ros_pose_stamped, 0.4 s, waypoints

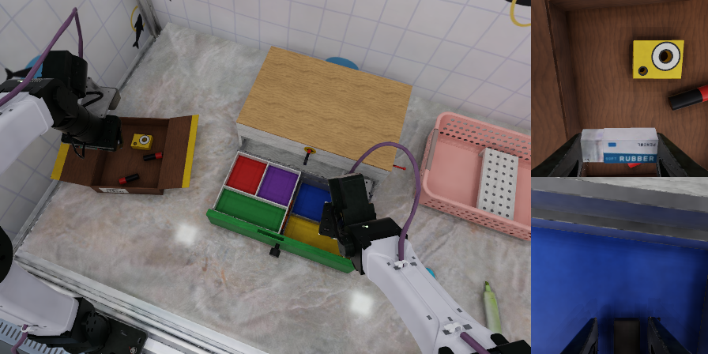R 396 -80 26, 42 7 -91, 16 -99 -1, 29. L 359 449 95, 22 9 -97, 25 -97 -3, 42. Camera 144 0 753, 36 14 -92, 35 -94 0
right_pose: {position: {x: 0.3959, y: -0.0803, z: 0.0256}, orientation: {x: -0.973, y: -0.076, z: -0.217, w: 0.022}}
right_gripper: {position: 0.0290}
left_pose: {position: {x: 0.3587, y: 0.4490, z: 0.0946}, orientation: {x: -0.985, y: -0.124, z: -0.114, w: 0.032}}
left_gripper: {position: 0.0421}

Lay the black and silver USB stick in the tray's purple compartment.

right_pose: {position: {x: 0.3945, y: -0.0809, z: 0.0236}, orientation: {x: -0.972, y: -0.076, z: -0.220, w: 0.021}}
right_gripper: {position: 0.0281}
left_pose: {position: {x: 0.3587, y: 0.4486, z: 0.0940}, orientation: {x: -0.985, y: -0.124, z: -0.114, w: 0.032}}
left_gripper: {position: 0.0308}
